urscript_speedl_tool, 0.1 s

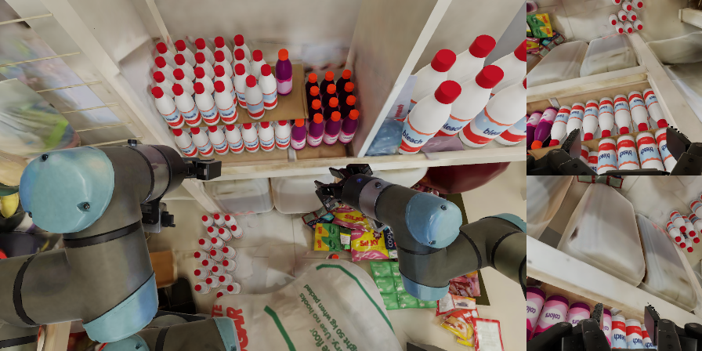R 104 696 256, -42 75 52, -78 0 -62, 46. L -180 514 229, 5 88 47, -99 -1 12, 87. Camera 1252, -7 93 36, 100 7 0

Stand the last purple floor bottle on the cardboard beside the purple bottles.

speedl(in_tool([0.250, 0.035, 0.112, -0.74, 0.07, -0.84]), a=5) # right
rq_move(122) # right
speedl(in_tool([0.000, 0.000, 0.000, 0.00, 0.00, 0.00]), a=5) # left
rq_move(0) # left
